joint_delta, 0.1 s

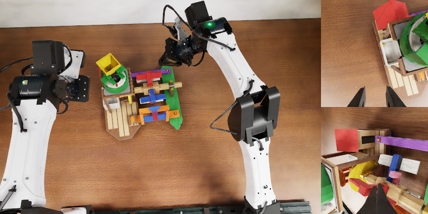R joints 16 139 132 -64 -42 18, 481 6 163, 1 71 -71, 10 -70 -70, 0. L joints 0 85 82 -59 4 8, 360 243 240, 46 -6 -89, -14 -99 0, 21. Camera 19 32 914, 37 -2 -93, -4 -100 0

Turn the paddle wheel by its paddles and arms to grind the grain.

R508522507516501525500 L500500500500500500501
